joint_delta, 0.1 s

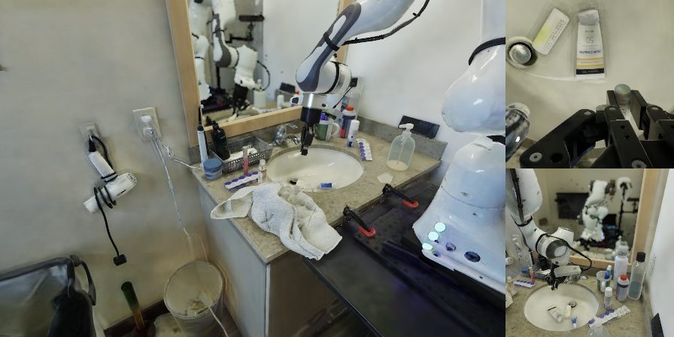R joints -27 26 21 -127 7 143 -69, 512 -14 65, -11 24 -96, -79 56 23, 19. Camera -99 616 512, 72 -46 -52, -55 -84 -1

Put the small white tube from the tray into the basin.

R502481461442489546531481
